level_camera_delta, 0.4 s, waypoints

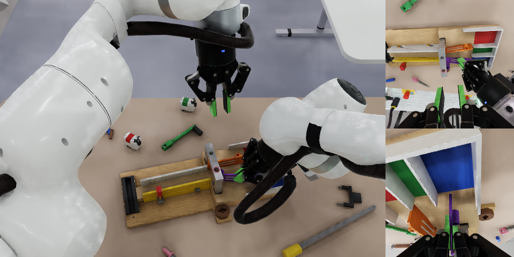R 114 781 468, -51 86 -1, 1 0 -100, 4. L 59 602 532, 9 96 -28, 95 0 31, 27. Camera 836, 0 79 62, 100 0 0

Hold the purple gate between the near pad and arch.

R497499501501498500496 L500500500500500500499
